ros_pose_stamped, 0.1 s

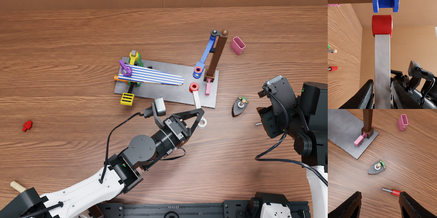R 262 -247 233, 60 11 -79, 40 -90 18, 46. L 242 -62 239, 61 -79 0, -2 -1 100, 20. Camera 27 32 912, 33 -1 -95, -2 -100 0
right_pose: {position: {x: 0.2616, y: -0.2466, z: 0.2327}, orientation: {x: 0.919, y: 0.224, z: 0.324, w: 0.018}}
right_gripper: {position: 0.0459}
left_pose: {position: {x: 0.2421, y: -0.0616, z: 0.2391}, orientation: {x: 0.672, y: 0.221, z: 0.236, w: 0.667}}
left_gripper: {position: 0.0196}

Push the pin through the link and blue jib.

right_pose: {position: {x: 0.2663, y: -0.2750, z: 0.2328}, orientation: {x: 0.949, y: 0.115, z: 0.293, w: 0.022}}
right_gripper: {position: 0.0463}
left_pose: {position: {x: 0.2524, y: -0.0637, z: 0.2462}, orientation: {x: 0.665, y: 0.230, z: 0.244, w: 0.667}}
left_gripper: {position: 0.0000}
